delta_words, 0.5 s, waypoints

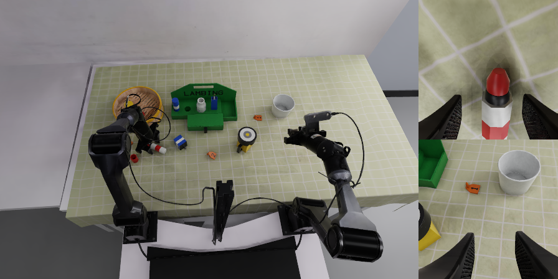R 317 801 480, -16 67 73, 98 1 21, 34. L -240 972 503, 16 98 -7, 41 0 91, 52. Camera 991, 0 88 48, 100 0 0

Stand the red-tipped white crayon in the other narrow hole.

R right 0 tipaway 0 open 1 L right 1 down 4 away 2 cw 1 open 1
